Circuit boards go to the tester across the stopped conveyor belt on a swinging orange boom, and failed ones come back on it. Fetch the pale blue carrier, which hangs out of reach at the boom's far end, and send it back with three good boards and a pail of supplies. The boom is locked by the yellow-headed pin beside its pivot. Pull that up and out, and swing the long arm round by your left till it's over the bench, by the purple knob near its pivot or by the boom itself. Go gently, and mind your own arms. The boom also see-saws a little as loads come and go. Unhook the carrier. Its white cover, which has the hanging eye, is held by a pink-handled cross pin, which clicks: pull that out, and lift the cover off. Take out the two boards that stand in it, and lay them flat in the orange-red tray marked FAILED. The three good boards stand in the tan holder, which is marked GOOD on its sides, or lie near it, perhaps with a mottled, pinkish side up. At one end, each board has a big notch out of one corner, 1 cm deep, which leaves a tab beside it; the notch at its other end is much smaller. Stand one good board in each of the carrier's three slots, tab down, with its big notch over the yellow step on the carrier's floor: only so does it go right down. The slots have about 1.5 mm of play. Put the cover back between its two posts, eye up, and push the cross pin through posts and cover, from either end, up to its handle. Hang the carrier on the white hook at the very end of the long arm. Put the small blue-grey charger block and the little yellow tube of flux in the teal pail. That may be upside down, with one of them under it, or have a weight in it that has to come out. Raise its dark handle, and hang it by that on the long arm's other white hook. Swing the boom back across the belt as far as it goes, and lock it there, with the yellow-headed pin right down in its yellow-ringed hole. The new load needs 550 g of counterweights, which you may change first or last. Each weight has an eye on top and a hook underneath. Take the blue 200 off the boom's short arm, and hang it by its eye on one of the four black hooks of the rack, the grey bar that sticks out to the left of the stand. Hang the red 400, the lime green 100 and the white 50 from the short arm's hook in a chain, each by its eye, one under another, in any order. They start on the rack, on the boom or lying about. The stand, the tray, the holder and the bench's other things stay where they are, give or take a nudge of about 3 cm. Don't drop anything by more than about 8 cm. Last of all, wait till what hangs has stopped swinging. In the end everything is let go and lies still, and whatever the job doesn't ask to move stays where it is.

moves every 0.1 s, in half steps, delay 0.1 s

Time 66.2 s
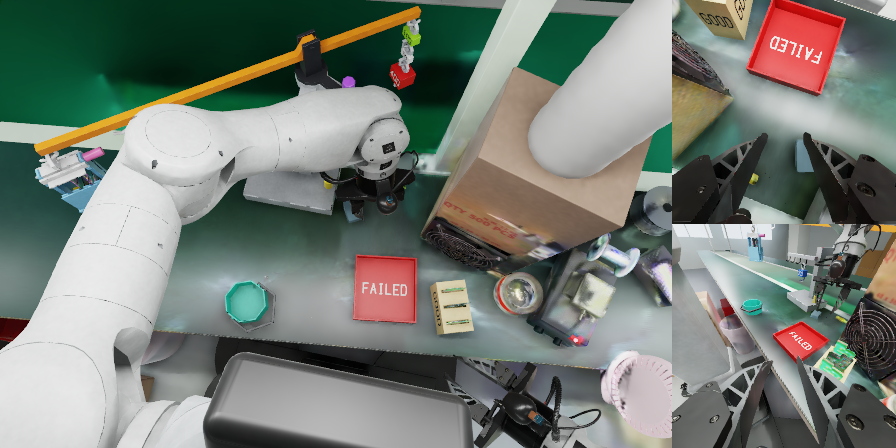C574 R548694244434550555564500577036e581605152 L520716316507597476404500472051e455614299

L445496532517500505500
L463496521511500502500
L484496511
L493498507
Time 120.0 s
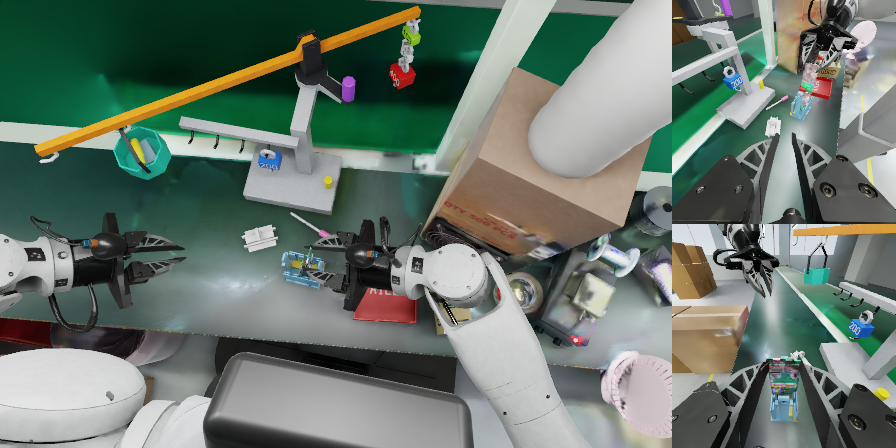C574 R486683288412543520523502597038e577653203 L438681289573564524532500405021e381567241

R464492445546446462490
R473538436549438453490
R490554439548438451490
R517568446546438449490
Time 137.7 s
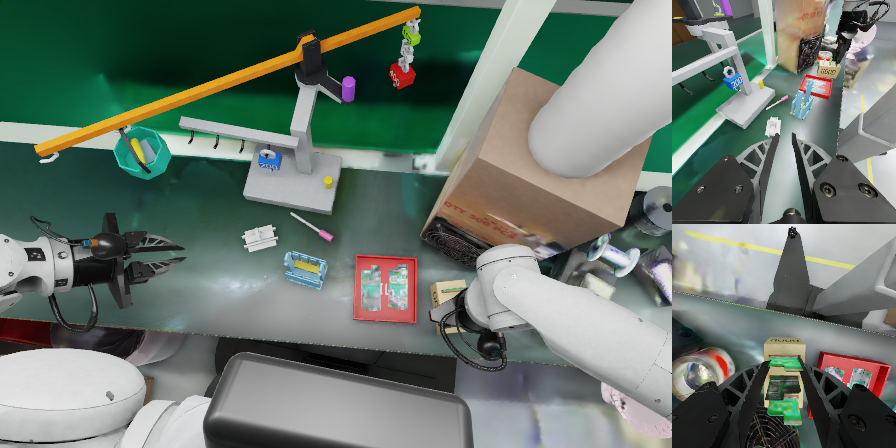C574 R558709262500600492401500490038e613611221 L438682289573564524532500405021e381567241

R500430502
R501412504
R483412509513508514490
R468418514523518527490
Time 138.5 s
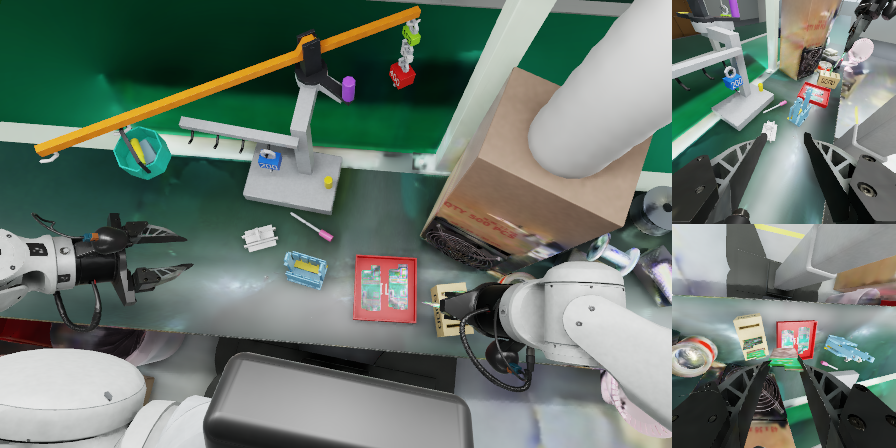C574 R545682267467593516406466506038e617593202 L441681290578559522537486408054e380571242

R420452552524528557490 L568490519440474447500
R410466542522526557490 L572488520434476446500
R394486530519522562490 L575488522430482445500
R381502518515520564490 L575488522430486445500
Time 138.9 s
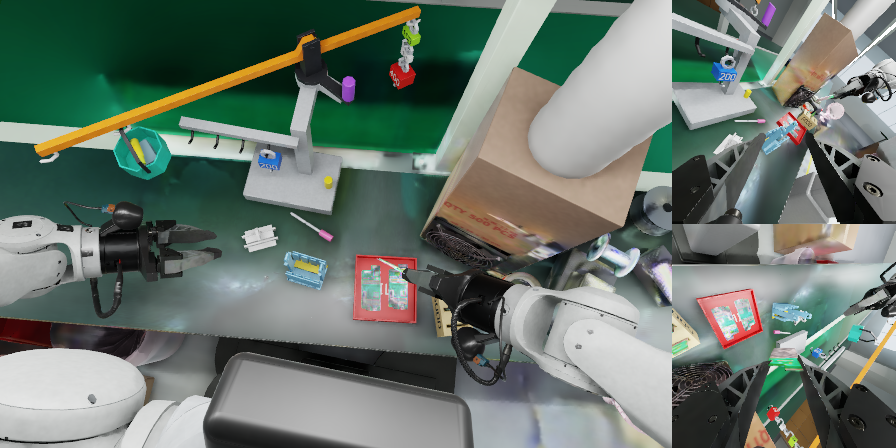C574 R527671278437566542433427513038e616592200 L454678293592536515537433435056e379586247

R382512522513518563490 L573486524430492449500
R385514528512514559490 L570486520431498451500
R408516534510510549490e458628540 L561488522443500461500
R425514537507506541490e449616523 L550492518452504468500
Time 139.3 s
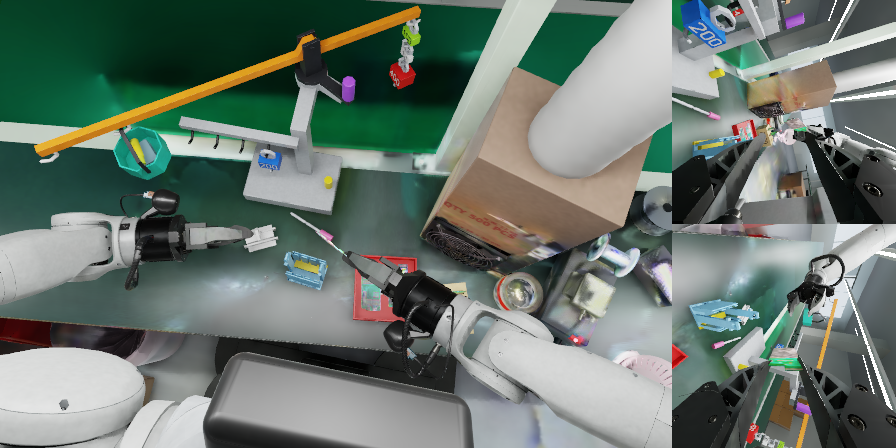C574 R503671285421527556473404508038e613612212 L468676296599507509509402482056e382605251

R453510534505506530490 L535494512468504477500e521554505
R469510522503504520490 L524498508479502485500e514538500
R488506512502502510490 L511500502489500494500
R497504505
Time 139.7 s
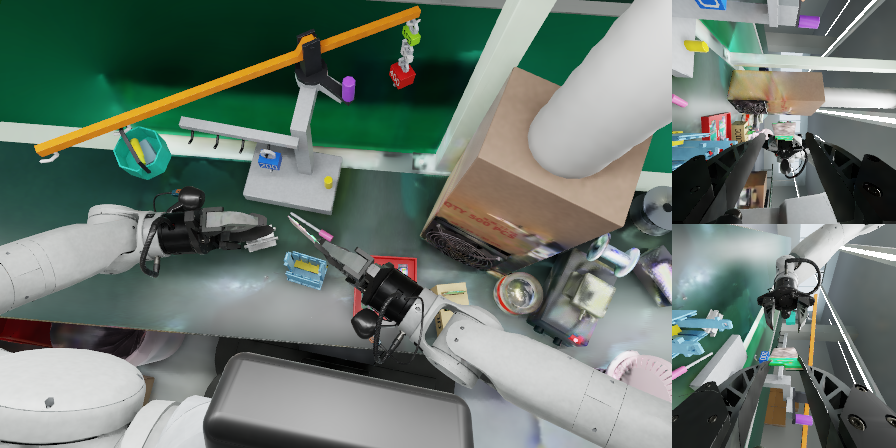C574 R494672290420509559492400504038e606627216 L474674298600494506494400503056e386615253

hold
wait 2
L514500502500502500500
L531500505502504498500
L546496506
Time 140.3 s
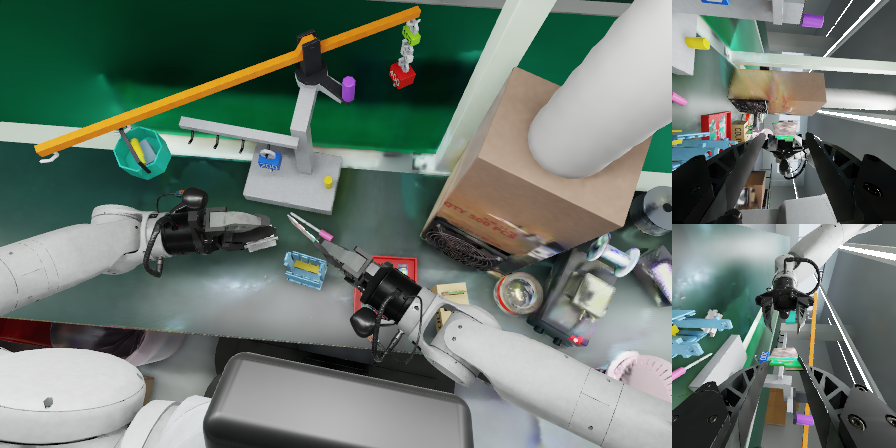C574 R493673291420508559493400504038e606628216 L477675299600494506494400505056e386616254

L550496506504502499500
L541492503
L533492502
L517496503500500498460
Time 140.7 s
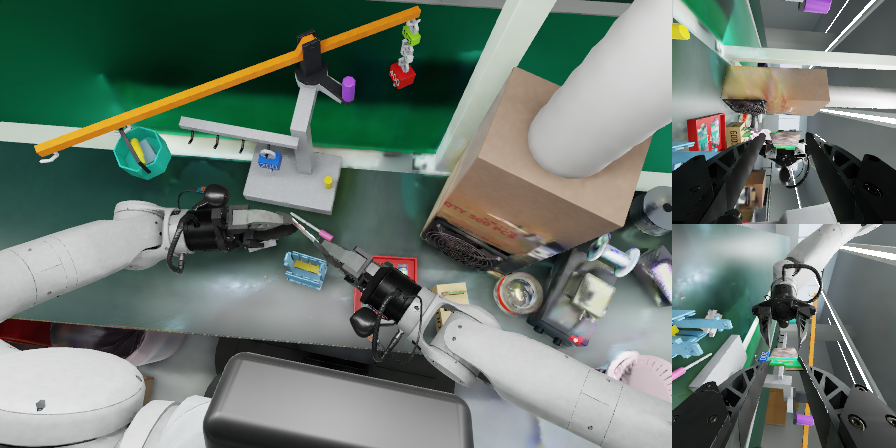C574 R493673291420508559493400504038e606628216 L485675299600494504493400504056e388619255

L507496503500500498460
L501498504500500500460
L500500502500500500463
L500500502502500500463
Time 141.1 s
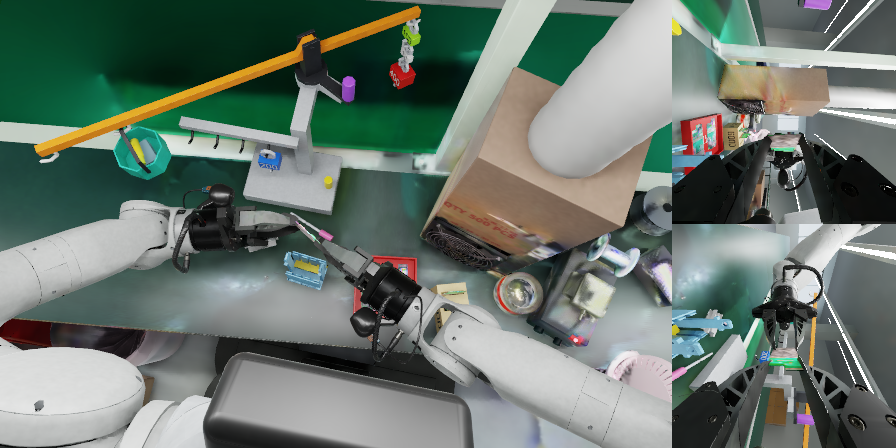C574 R493673291420509559493400505038e606628216 L487674299600493504492400504038e389620255

L500500502502500500463
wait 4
R500500500500500500520
R500500500500500500520
R500500500500500500517
hold
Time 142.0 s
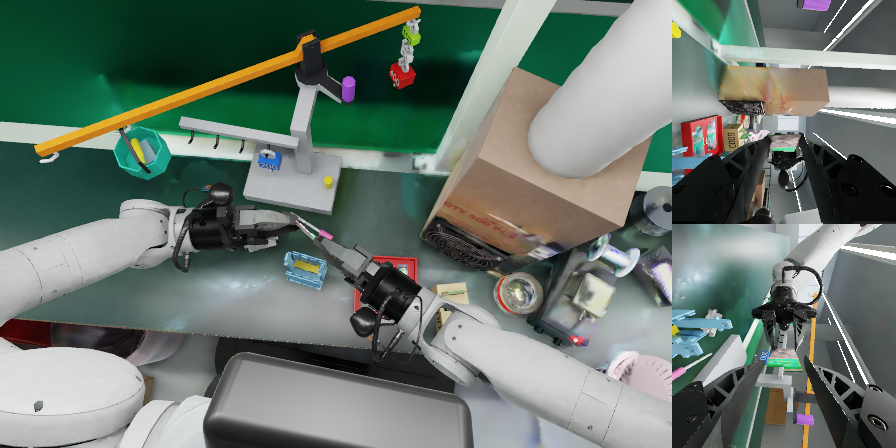C574 R493673291420508559493400504054e606628216 L487674300600492504492400504038e389620255

hold
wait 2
R514498489
R531496478
R554502462488508502500
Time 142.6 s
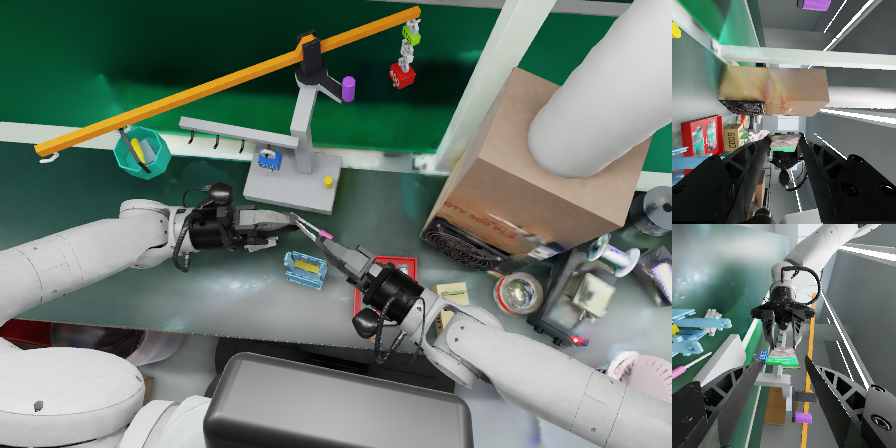C574 R495672290420508559493400504057e607626215 L487674300600492504492400504038e389620255

R571506453476516504500
R563518465455530510500
R550528481440542514500
R542528483433540522500 L500500486511502506490
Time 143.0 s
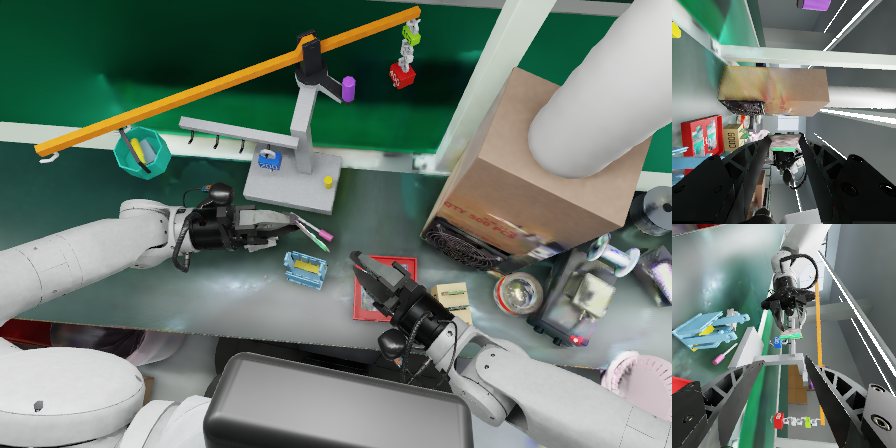C574 R508675284430519569502404529057e612616207 L487674300600492504492400504038e389619255

R544528482429538526500 L500500474525504514490
R548528486428536531500 L495498456545510525490
R548526486427532537500 L495496444562514530490
R551526487432528542500 L497494448573520534490
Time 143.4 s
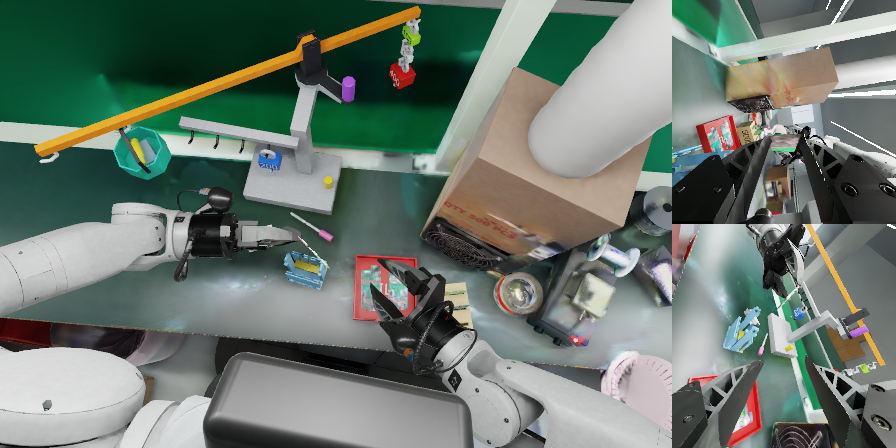C574 R518682280443545569535437569057e614609203 L487674293600505498505403478038e385613254

R551524491438526543500e507458485 L498496452575524536490
R548526494450518537500 L501490467577530534490
R542524495461514533500 L504490475574536532490
R534518496475510522500 L508488488574542530490
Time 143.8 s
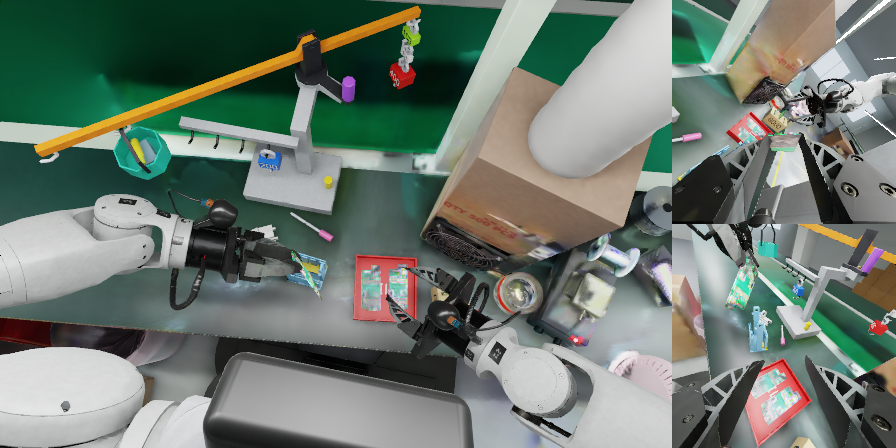C574 R526687277437553557559486579057e616601201 L487675283593534489516433428038e381600251

R526512498484508515500 L511488492572548528490
R512506500491504508500 L514488510567552525490
R507504503 L518488521565554525490
L521510529552546518490
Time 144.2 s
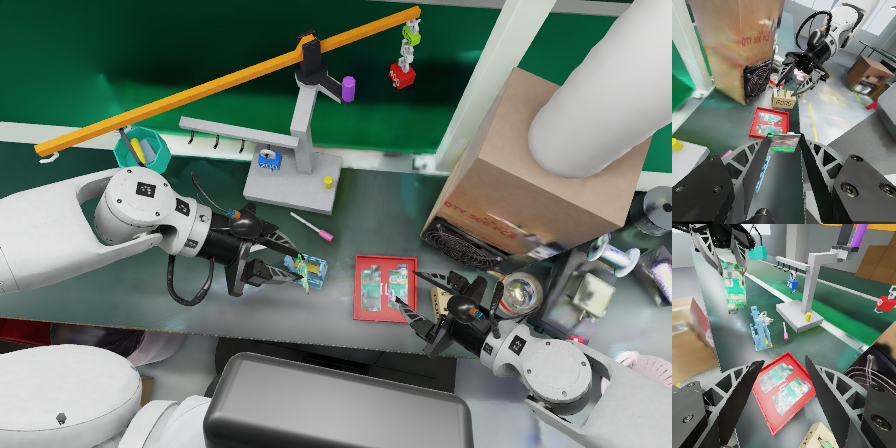C574 R530689277435553554564500577057e616600201 L489675282577561482493480402038e381598253

L521528527536536510490
L511556518517518505490
L507572505e519556505
L502564498e513544496
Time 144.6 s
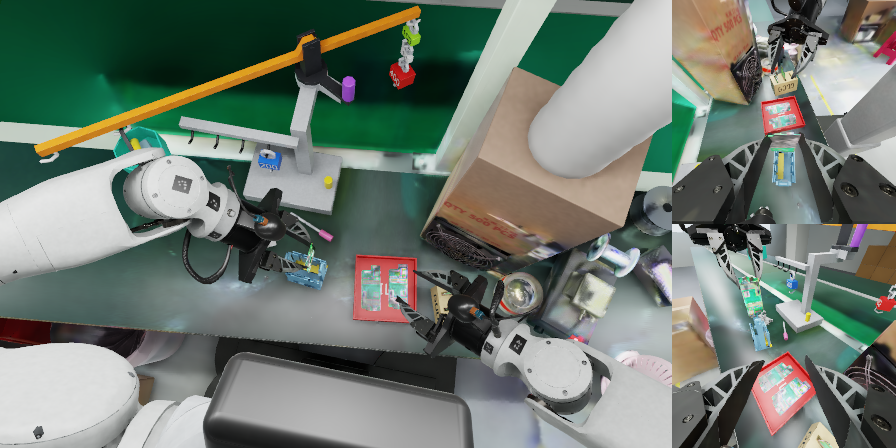C574 R530689277435553554564500577057e616600201 L491682287568571482473501404038e385607258

L503544491
L501520496
L500508498
hold
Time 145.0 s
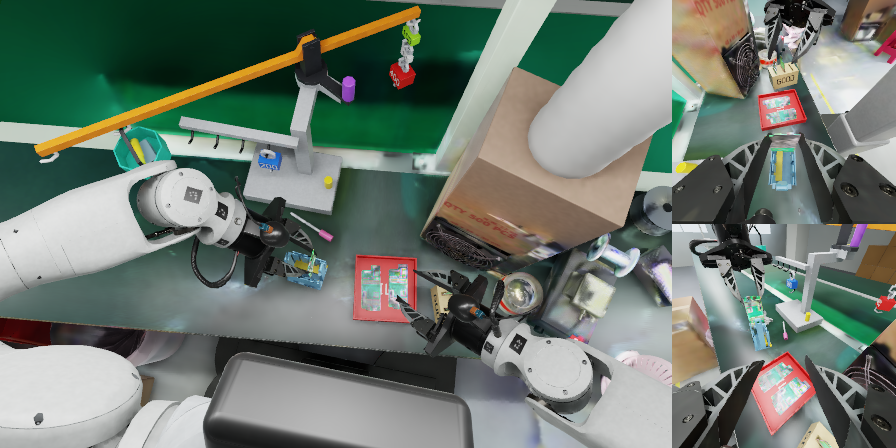C574 R530689277435553554564500577057e616600201 L492690286568571481473500404038e387613258

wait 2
L504504499496502501490
L508508499494506501490
L506514501
L503518504
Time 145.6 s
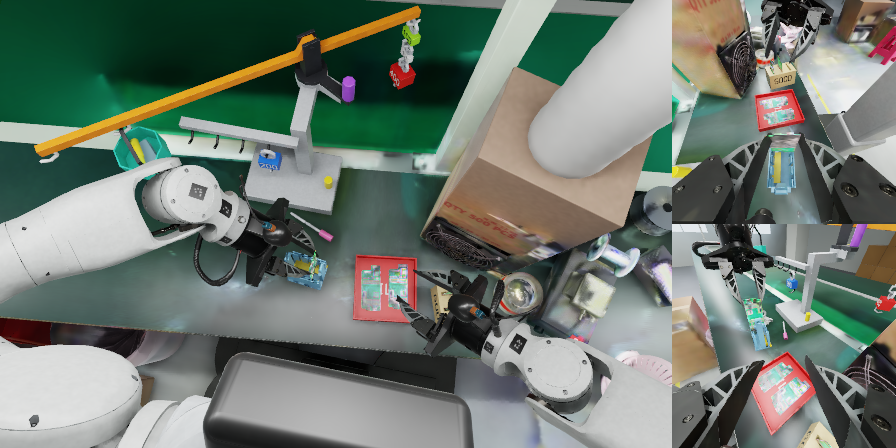C574 R530689277435553554564500577057e616600201 L492691286567570478471498404038e388614259

L500522500
L502524500
L502532498
L500538498
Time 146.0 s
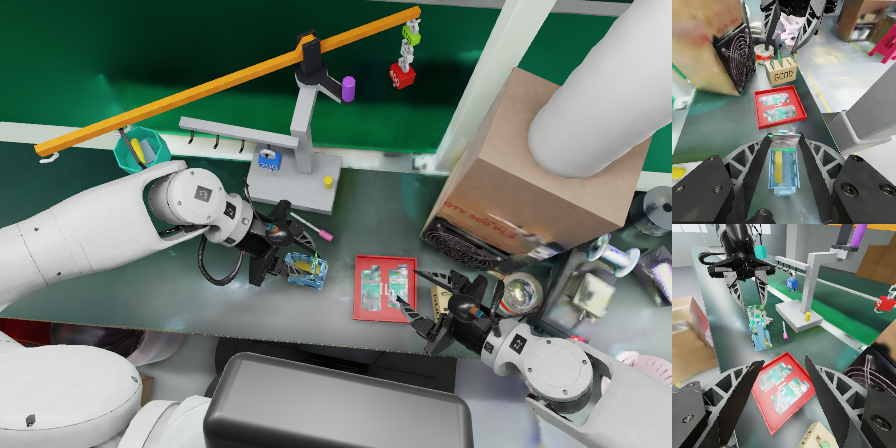C574 R530689277435553554564500577057e616600201 L493696286567571478471498404038e389617259

L500542498
L500544500
L502534498
L500524498
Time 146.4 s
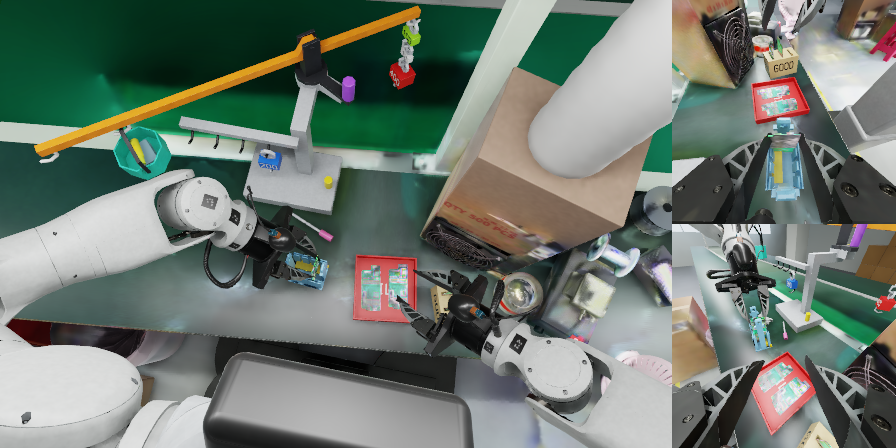C574 R530689277435553554564500577057e616600201 L493704286567571478471498404038e391621259

L500510500
hold
hold
hold
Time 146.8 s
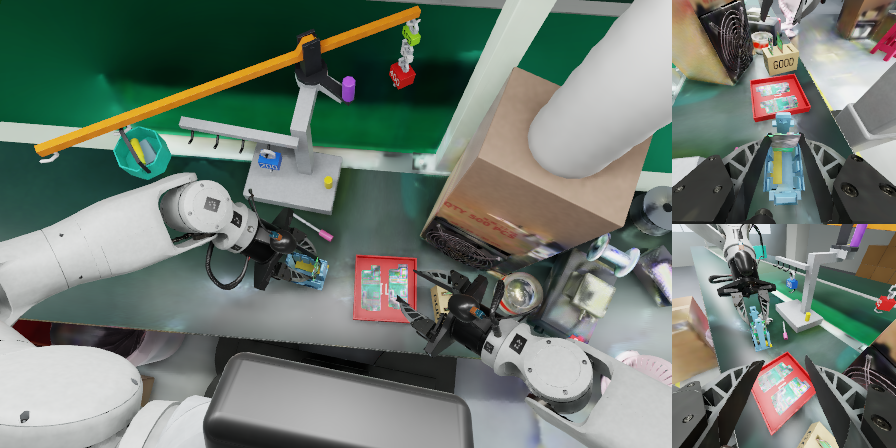C574 R530689277435553554564500577057e616599201 L493706286567570478471498404038e392622260

R515494491502512500500 L500500500500500500516
R528488485502522500500 L500500500500500500516
R549498463500540502500 L496486501500500500513
R567504454505558503500 L492470501
R573536439503564506500 L485454507
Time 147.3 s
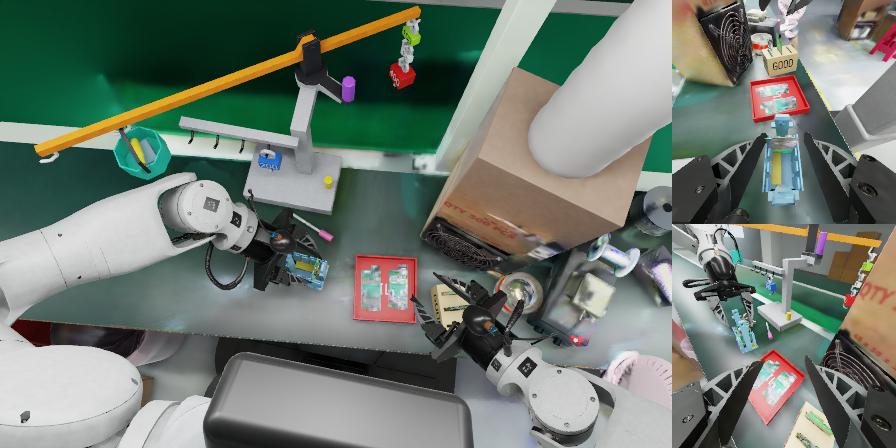C574 R537687276446551567577497564057e616595199 L493705286567570477470498405052e392622259

R577558438505566507500 L481444509
R564572446505554505500 L485454509
R547576453503540506500 L489468506
R531556470503526504500 L492484503
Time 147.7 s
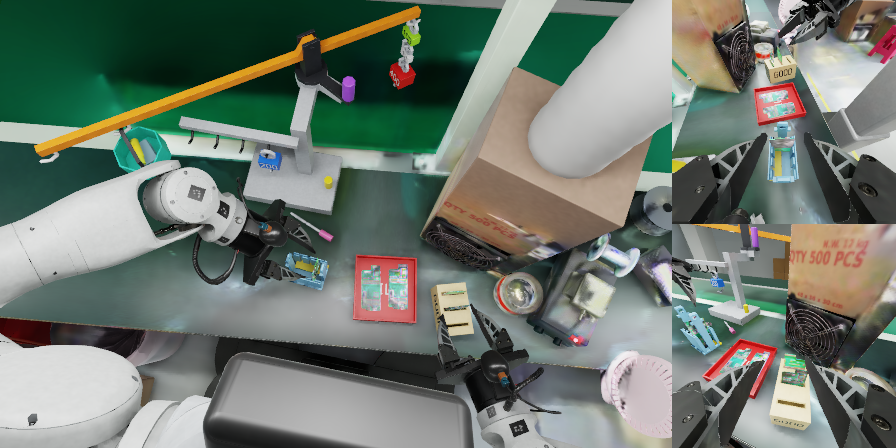C574 R554697266483544588598499520057e614606197 L490695287567570477470498404052e388616259

R519540479502516502500 L496494503
R509520490502508502500
R503508493
R501502496
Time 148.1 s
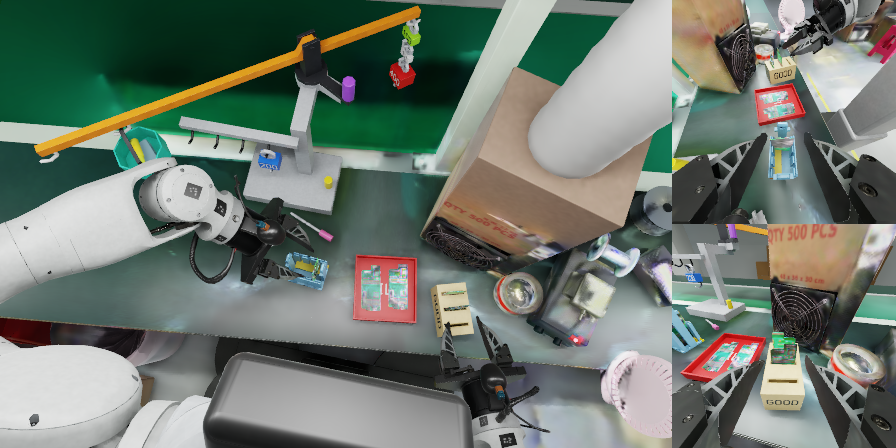C574 R558704263491542590600500510057e611614195 L489694287567570477470498405052e388615258

R499500496
R499500496
R499500496
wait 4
R497510517
R494520536
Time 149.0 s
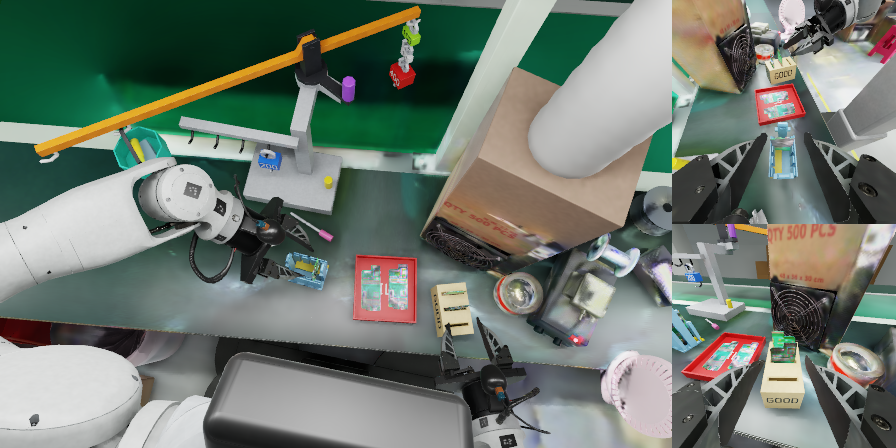C574 R558705263491542590600500509057e611614195 L489694287567570478471498404052e388615258

R496518545
R500514545
R500508526502500498460
R500502512502500498460
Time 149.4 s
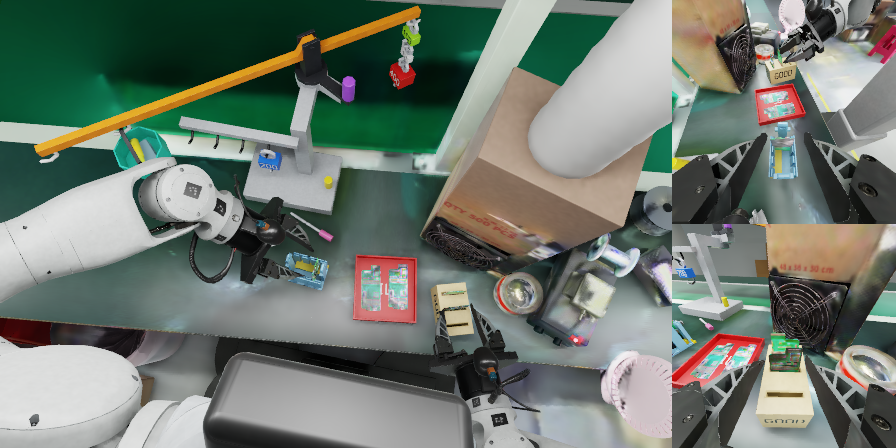C574 R557708269491542590600500509050e609618196 L489694287567570478471498404052e388615258

R501500504500500500460
R503500504500500500464
R501500504500500500464
R501500504500500500464
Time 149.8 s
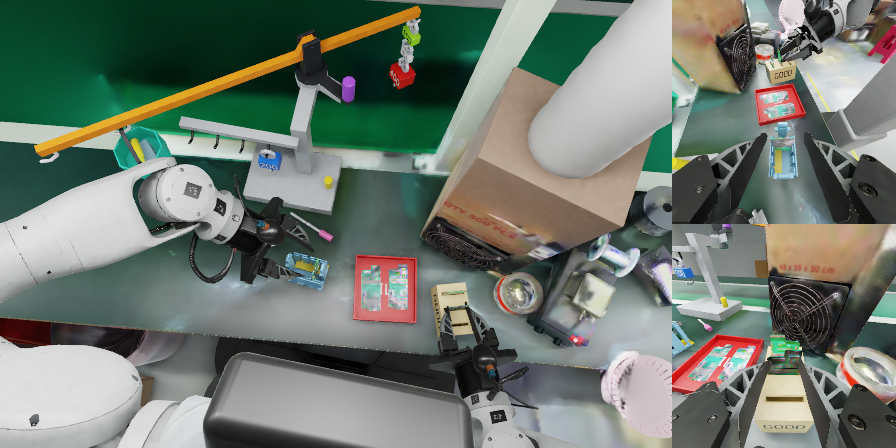C574 R557708270492542590600500509038e609619197 L489694287567570478471498404052e388615258

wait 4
R500482502
R500462502
R500432502
R500414500
R472406501498498513490
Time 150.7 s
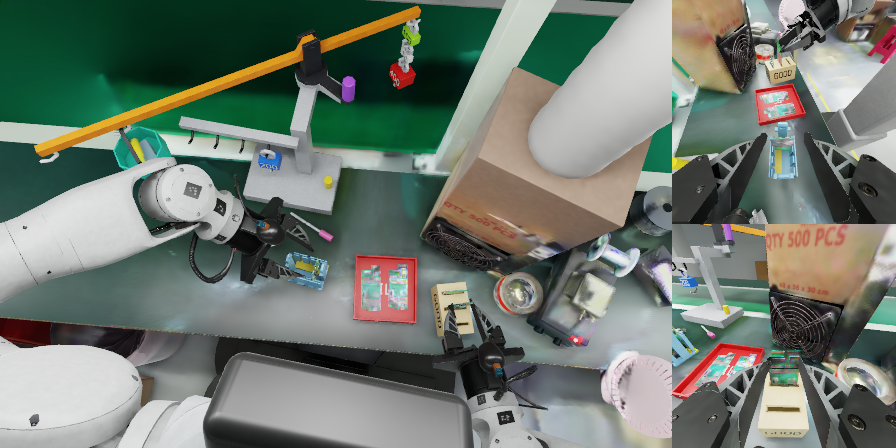C574 R557701271492542590600500509038e611613197 L489694287567570478471498404052e388615258

R444406504496496523490
R406422508495494539490
R380440510493492554490
R380448512487490567490
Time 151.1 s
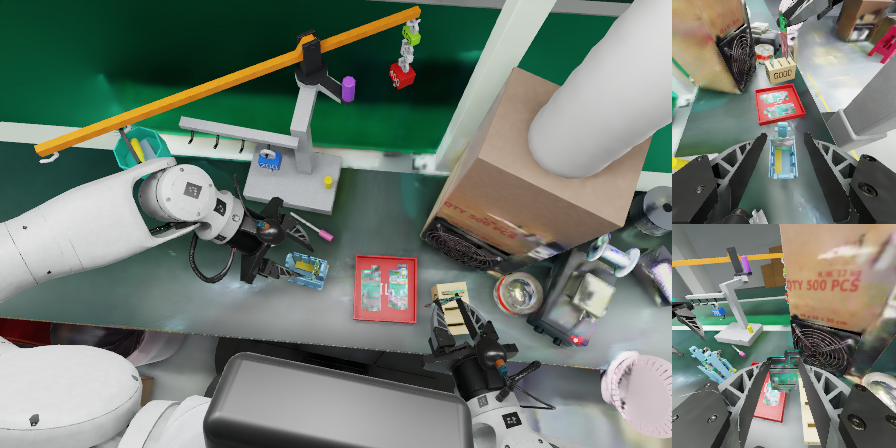C574 R543683271479543588597521512038e615603197 L489694287567570478471498404052e388615258

R392452510480486574490
R419460512476484575490 L499494496509502492500
R441472512472486572490 L500490490518502485500
R450490515467484569490 L496484476534506472500
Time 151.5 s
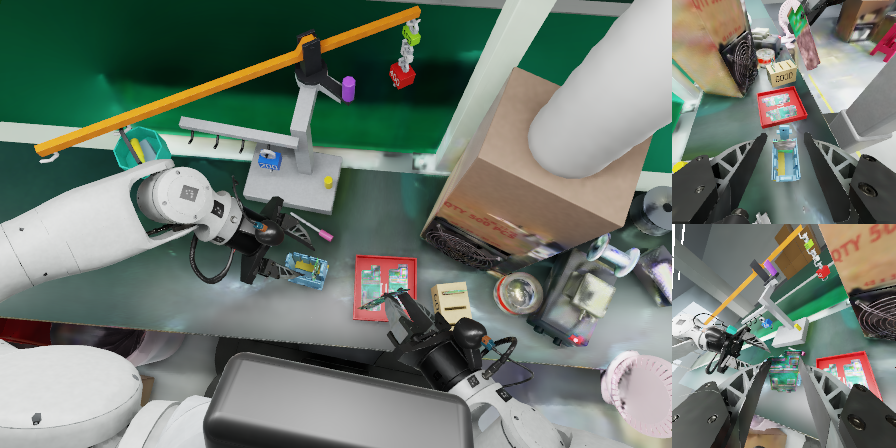C574 R523675272451539578574566513038e615603198 L490693287569569479470501405052e387614258

R448498519462482565490 L496476464544510462500
R450510527458480562490 L490476451549510457500
R449518531456478560490e475584508 L491474449553510452500
R468530536454478552490e468590514 L491478447549512455500
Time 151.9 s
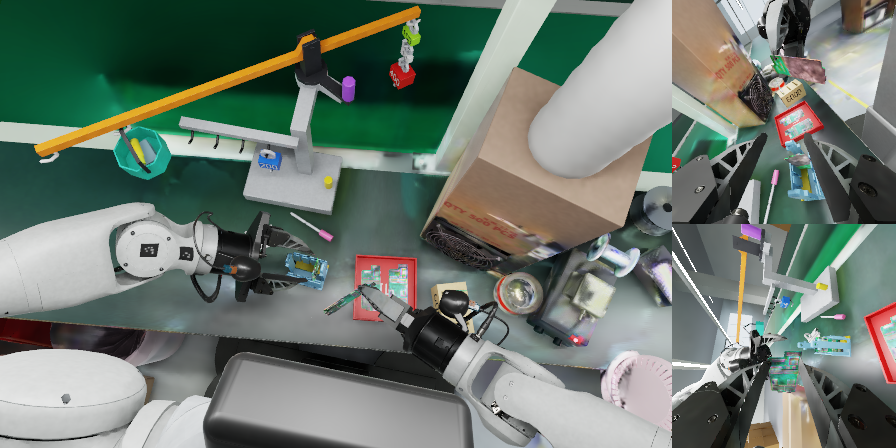C574 R510675273424528558530595494038e614608201 L491686284586551496471542414052e382605251

R484536537452480549490 L492478453549510457500
R501538532457480536490 L495482460541508465500
R512536533466482526490 L498486464529508471500
R514530524476488516490 L500488476523506478500
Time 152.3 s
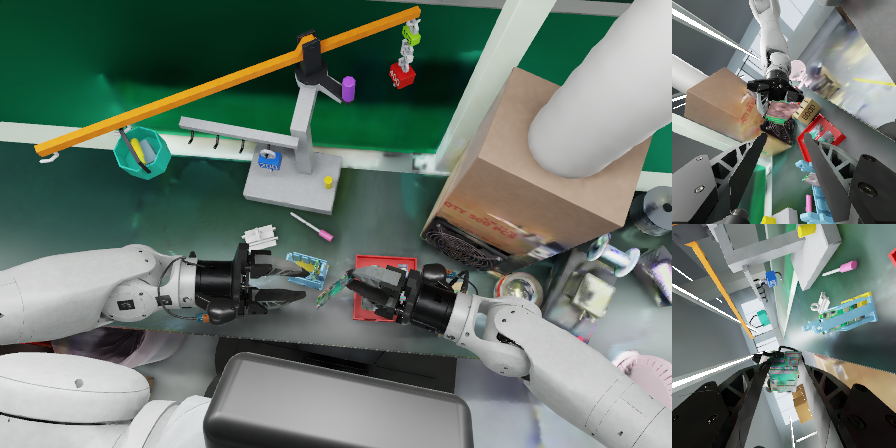C574 R505682279407512534497591459038e607626207 L490679275598519502486580442052e381606248

R509524517484492511490 L501494482516504485500
R503514506493496505490 L500498490507502491500
R500506502 L501502496
hold
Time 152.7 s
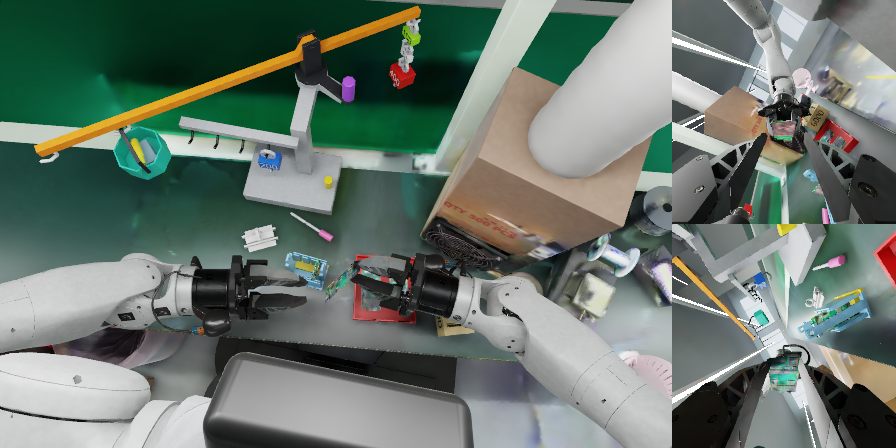C574 R507685282404509528493587450038e604630211 L490678272600509501493586450052e382610247

hold
hold
L516500497502498502500
L530500497
L542496497
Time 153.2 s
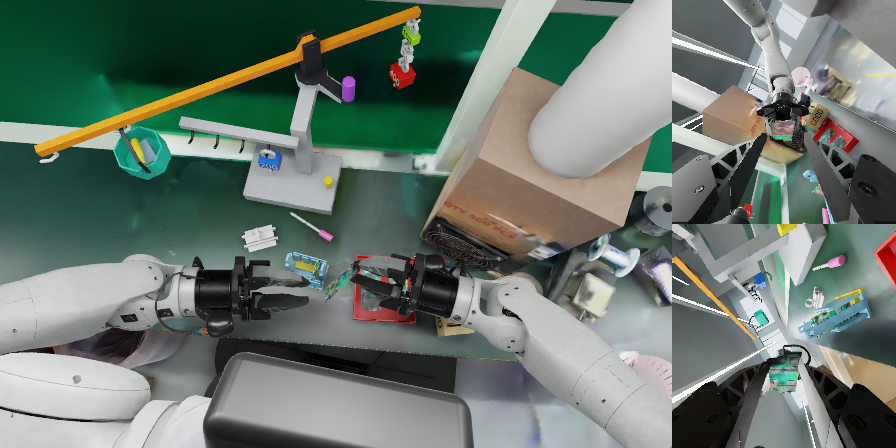C574 R507685282404509528493587450038e604630211 L491678272599510502492587451052e382611247

L547500500502498500500
L541498501
L531498501
L516498501500500500460
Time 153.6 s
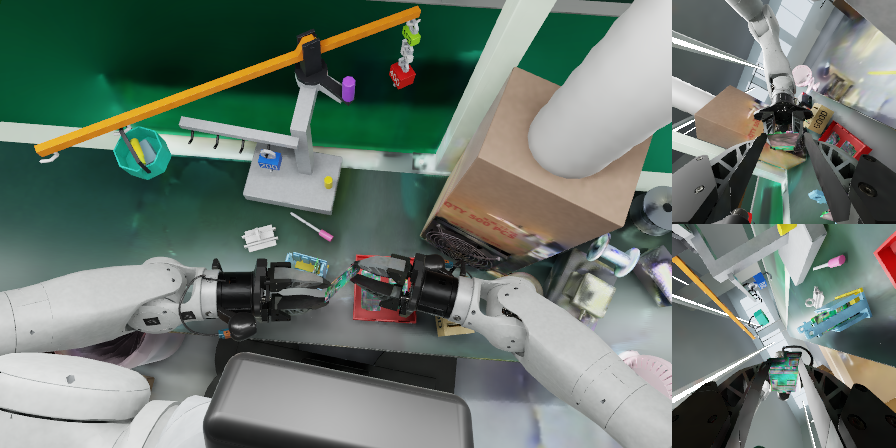C574 R507685282404509528493587450038e604630211 L499679272599510503493587452052e384615247

L506498501500500500460
L502498502500500500462
L502498502500500498463
L502498500500500498463
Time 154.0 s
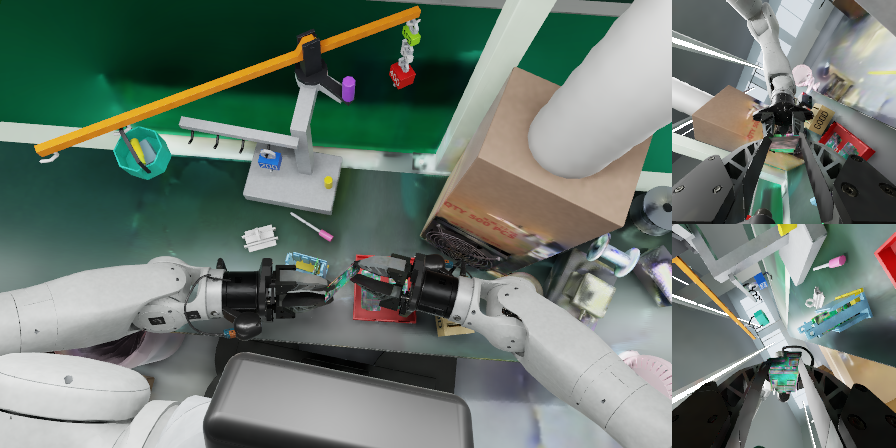C574 R507685282404508528493587450038e604630211 L501679272599511503492587452038e384616247

L502498500500500500463
hold
hold
hold
